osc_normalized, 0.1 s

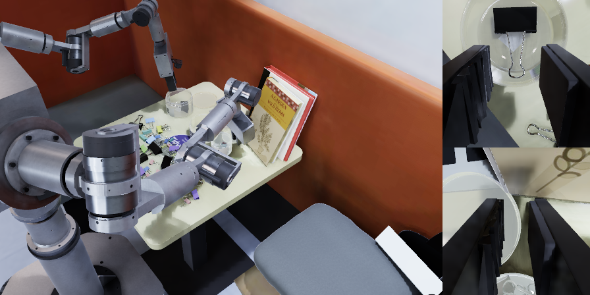R 581 -77 21, 29 18 -94, -8 -97 -21, 16. L 517 210 120, 12 -8 -99, -56 -83 0, 30. Camera -107 -822 939, 46 56 -69, 77 -64 -1

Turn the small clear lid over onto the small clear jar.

[0.000, 0.000, 0.000, 0.000, 0.000, 0.000, 0.58, 0.000, 0.000, 0.000, 0.000, 0.000, 0.000, 0.18]
